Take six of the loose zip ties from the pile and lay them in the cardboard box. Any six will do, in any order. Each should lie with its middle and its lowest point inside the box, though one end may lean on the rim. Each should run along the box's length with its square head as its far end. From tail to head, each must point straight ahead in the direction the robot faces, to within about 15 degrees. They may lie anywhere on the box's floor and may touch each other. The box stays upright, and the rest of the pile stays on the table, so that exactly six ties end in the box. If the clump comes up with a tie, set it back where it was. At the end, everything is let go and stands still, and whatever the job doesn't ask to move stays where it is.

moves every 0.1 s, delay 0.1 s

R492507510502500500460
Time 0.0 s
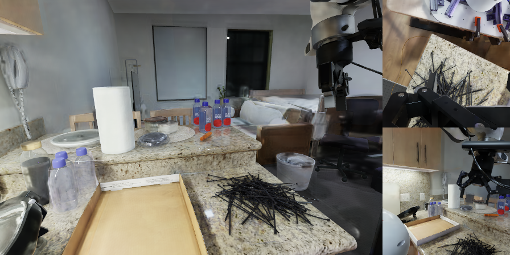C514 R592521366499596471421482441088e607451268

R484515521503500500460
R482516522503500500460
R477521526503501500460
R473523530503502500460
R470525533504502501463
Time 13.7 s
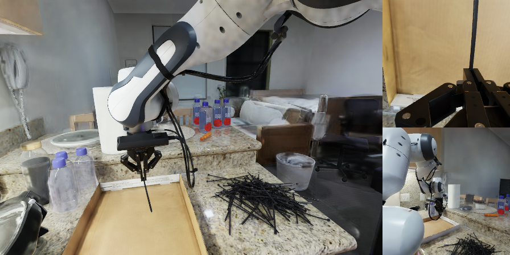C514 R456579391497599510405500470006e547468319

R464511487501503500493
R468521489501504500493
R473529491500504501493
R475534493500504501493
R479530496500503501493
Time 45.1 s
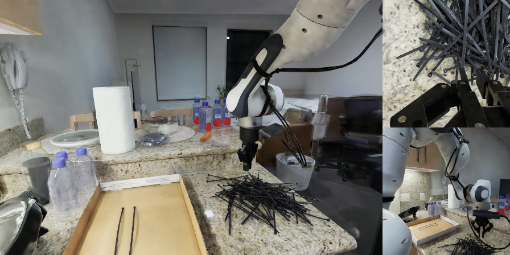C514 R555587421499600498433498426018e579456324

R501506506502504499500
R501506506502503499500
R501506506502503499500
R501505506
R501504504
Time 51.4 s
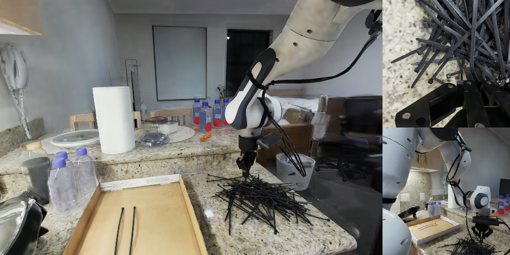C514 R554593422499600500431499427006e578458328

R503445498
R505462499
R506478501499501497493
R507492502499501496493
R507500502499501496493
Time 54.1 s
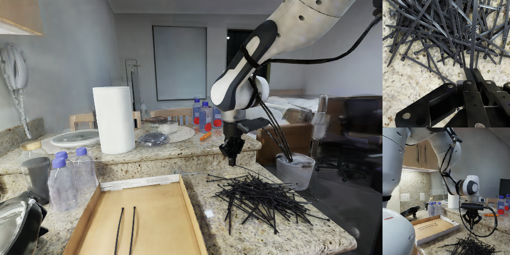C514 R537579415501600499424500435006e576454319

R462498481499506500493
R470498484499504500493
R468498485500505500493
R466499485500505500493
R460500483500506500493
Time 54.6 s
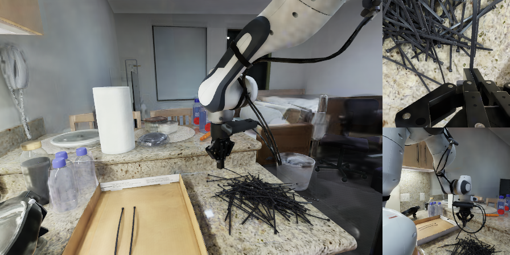C514 R524579409501600499420500440006e574455318

R468500486499505500493
R466501486499505500493
R465501486499505500493
R459502484500506500493
R467502488500505500493
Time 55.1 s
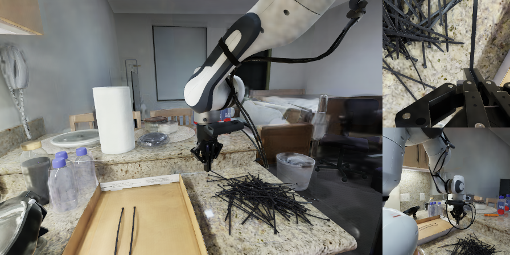C514 R511578403501600499416500446006e571455318

R465502486499505499493
R464502486499505499493
R459501485499506500493
R467502488499505500493
R466502487499505500493
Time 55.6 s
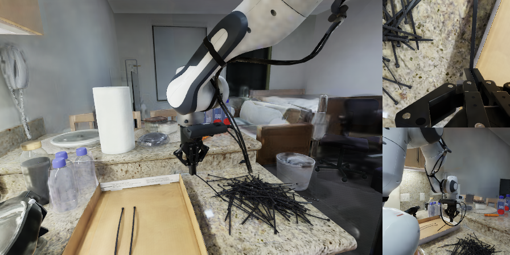C514 R497578397501600498413500452006e566457318

R464502486499506500493
R458502484499506500493
R466502487499505500493
R464502487499505500493
R463502487499505499493
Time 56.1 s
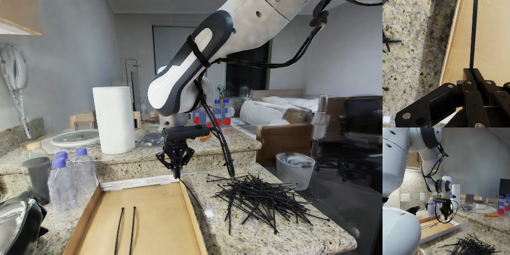C514 R485578392501600498409500458006e561459319

R458502485499506499493
R466502488499505500493
R464503487499505500493
R463503486499505500493
R457502484499506500493
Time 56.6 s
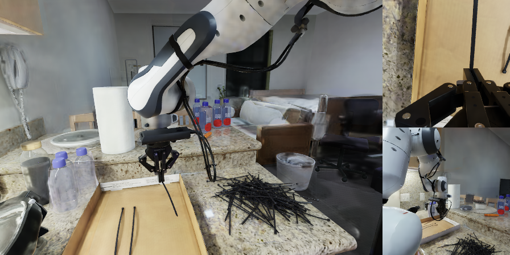C514 R472578387501600497407500464006e556463320

R465502487499505500493
R463502487499505500493
R462503487499505500493
R457503485499506500493
R466503488499505500493
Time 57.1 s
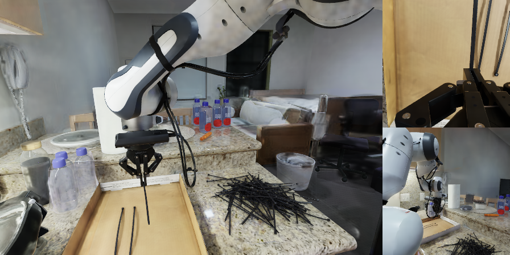C514 R458578381501600497405500470006e549467320

R464509487499505499493
R463514487499505499493
R459518486499506500493
R467516489499505500493
R472525491499505500493
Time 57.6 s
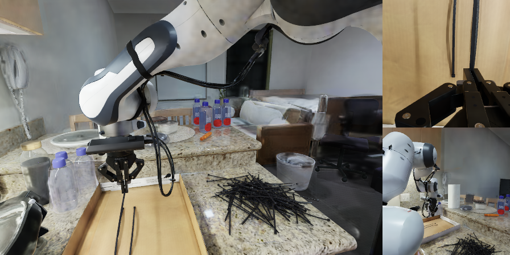C514 R445582376501600497403500477006e542473321

R478531494498506500493
R480534495498506500493
R483529497499505501493
R486526499499505502493
R488523500499505502493
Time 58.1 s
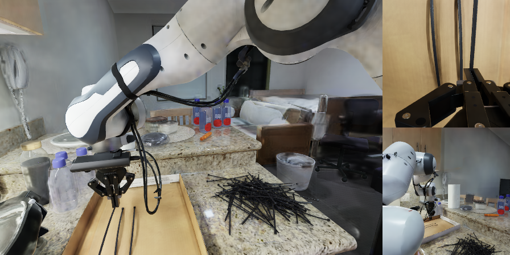C514 R441592373503600496402502483006e536480323

R490520501499505502493
R491518501500504503493
R491516500500504503493
R492512500500503503493
R493511500499502503493
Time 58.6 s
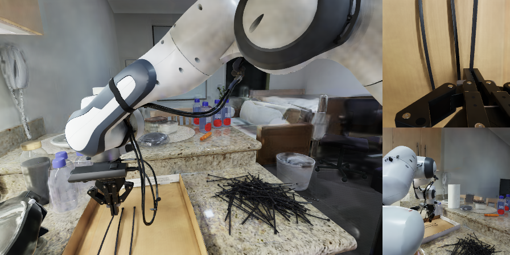C514 R440598373503600496401503487006e534483324

R494510500499501503493
R494511501499501503493
R494511501499501503493
R494509501500501503493
R494507501500501503493
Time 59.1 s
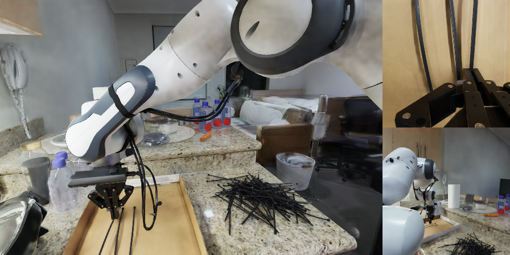C514 R439601373503600496401503487006e533485324

R494504501499501503493
R495503500
R495502500
R495502500
R496502500
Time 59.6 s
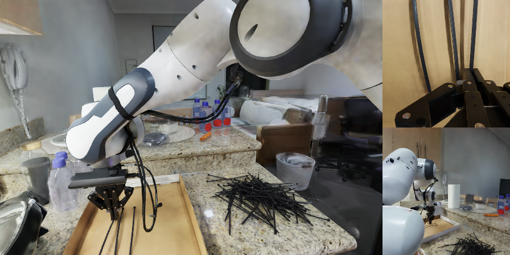C514 R439602374502600496401502488006e533485324

R497502500
R499501500
hold
hold
hold
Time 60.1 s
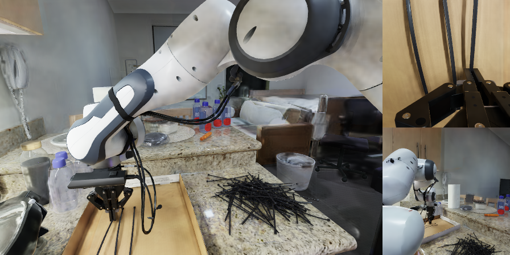C514 R438602374501600495401500489006e533486325

R500500499500499500514
R500500499500499500512
R500500499500499500512
hold
hold
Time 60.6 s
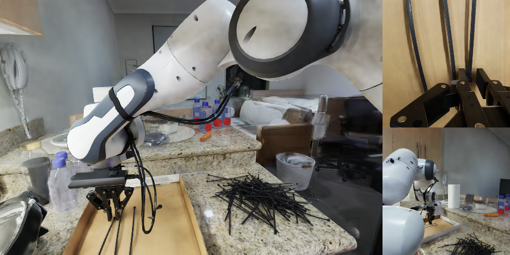C514 R438602374501600495401500489019e533485324

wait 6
R500485499
R501470499
R511450502500492500500
R524434503500484499500
R540441504500481498500
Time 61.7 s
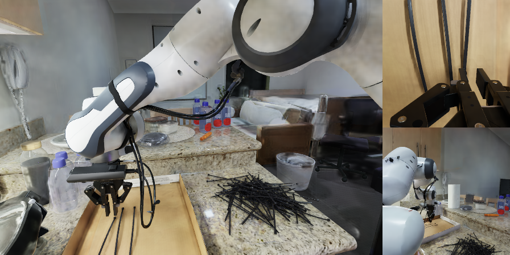C514 R437594375499600496402498482019e536482324

R553456505500481498500
R562473504500482497500
R555487501501486497500
R554493501501486497500
R554495502502485498500
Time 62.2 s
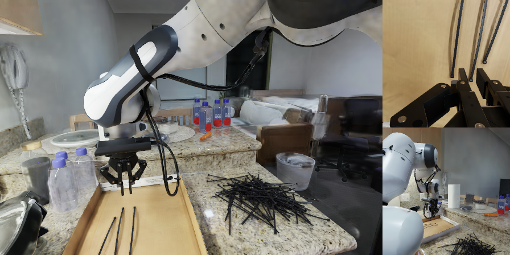C514 R452582378500600495407498463019e545471322

R556496504502484499500
R549495503502487499500
R550494504502487500500
R552493504503485500500
R555493505503484500500
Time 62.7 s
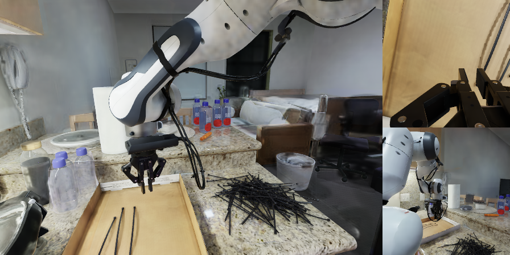C514 R467583380501600495415498447019e553464320

R548494503503487500500
R549493503503486500500
R550493504503485500500
R554493505503483499500
R547494504502487499500
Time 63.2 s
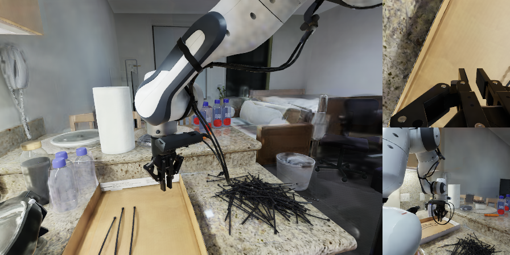C514 R482582383501600496426498433019e561459317

R548493505502487500500
R550494506503485500500
R554494507503484500500
R546494505503487500500
R547493505503487500500
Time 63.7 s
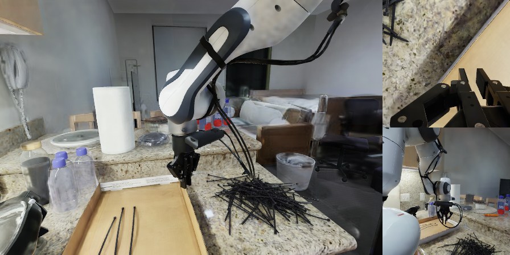C514 R498582386501600496439498421019e568455314

R548493506503485500500
R553493507502484500500
R546493506502487500500
R547493506502486500500
R547493505503485500500
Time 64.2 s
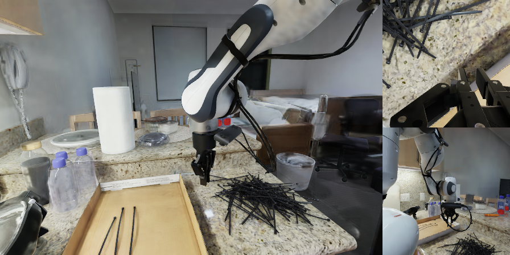C514 R513581389502600497453498412019e575452311

R550494506503484501500
R543494504503487500500
R545494505502487500500
R546494505502485500500
R550494507502484500500
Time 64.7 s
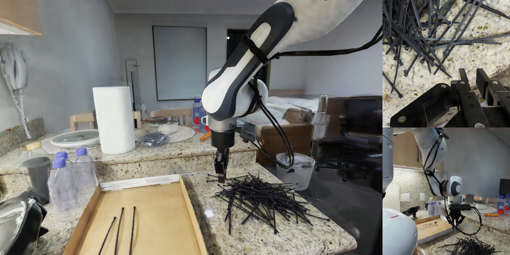C514 R528581391501600497469498405019e580450308

R543494506502487500500
R543496506503486500500
R540498505503486500500
R538500504503486500500
R535500504502488500500
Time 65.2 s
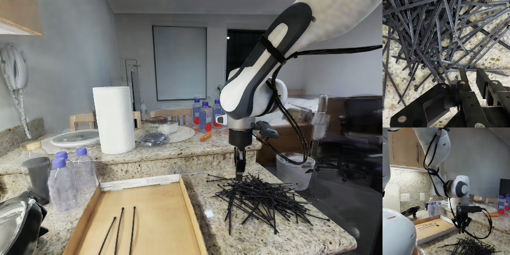C514 R542581394501600498486498401019e584449306

R529499503502490500500
R523500502502490500500
R519500502502490500500
R516501501502491500500
R515501501502492500500
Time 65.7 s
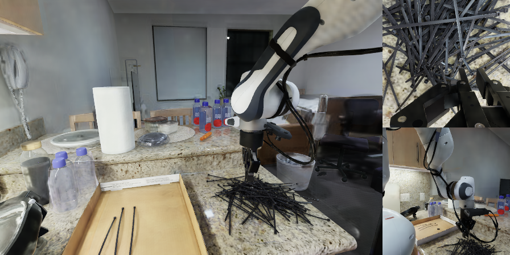C514 R550583395500600498498498400019e586449305

R514501501502492500500
R514501502502492500500
R514501502502492500500
R511500502502494500500
R508499501502497500500
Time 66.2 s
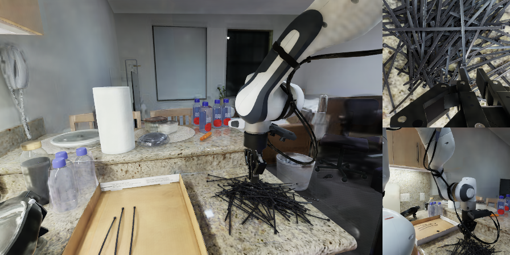C514 R553584395500600498507498400019e586449305

R506498501
R505498501
R505498501
R505498501
R505497500
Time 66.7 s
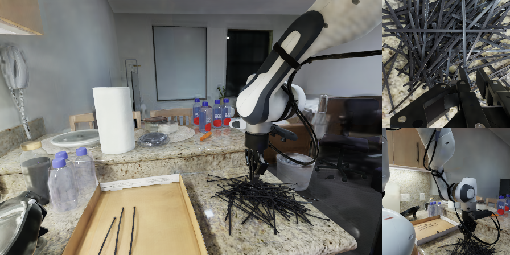C514 R553585395500600499508499400019e587449305

R504497500
R503497499
R501498499
hold
hold
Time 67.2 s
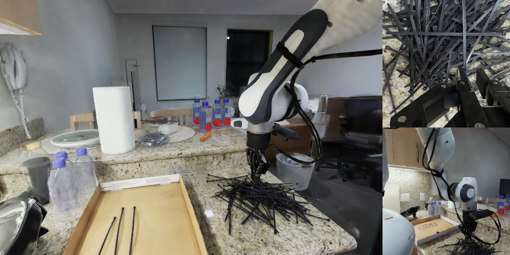C514 R555584395500600500508500400019e587449305

hold
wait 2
R500508502
R500514502
R500515502
R500518502
